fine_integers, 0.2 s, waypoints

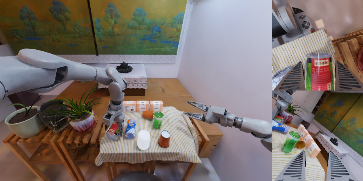R 449 -332 172, 68 71 -18, 66 -49 58, 74. L 358 157 51, -2 14 -99, 37 92 13, 100. Base. Camera -120 30 646, 86 -2 -51, -2 -100 1
44882,-33182,17207,-17643,-15278,-19303,7372,35806,15674,5080,-5734,-30387,-2127,9970,0,0,0

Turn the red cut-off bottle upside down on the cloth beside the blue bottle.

44861,-33182,17226,-17626,-15251,-19324,7496,35784,15694,4837,-5737,-30388,-2140,9877,-16,-18,2
